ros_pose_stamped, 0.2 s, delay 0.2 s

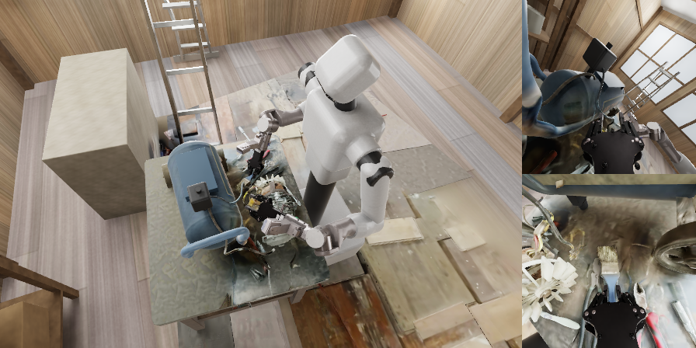R 287 -153 22, 45 43 -78, 41 -88 -25, 19. L 382 127 300, 58 -81 -11, -58 -50 65, 38. Camera 515 597 1221, -19 -52 -84, -94 34 0
right_pose: {position: {x: 0.2874, y: -0.1532, z: 0.0223}, orientation: {x: -0.930, y: -0.165, z: -0.276, w: 0.181}}
right_gripper: {position: 0.0193}
left_pose: {position: {x: 0.3815, y: 0.1273, z: 0.2997}, orientation: {x: 0.740, y: -0.090, z: 0.449, w: 0.492}}
left_gripper: {position: 0.0375}

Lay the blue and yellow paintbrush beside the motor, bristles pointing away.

right_pose: {position: {x: 0.2889, y: -0.1535, z: 0.0257}, orientation: {x: -0.928, y: -0.166, z: -0.280, w: 0.181}}
right_gripper: {position: 0.0000}
left_pose: {position: {x: 0.3816, y: 0.1274, z: 0.2995}, orientation: {x: 0.740, y: -0.089, z: 0.450, w: 0.491}}
left_gripper: {position: 0.0380}
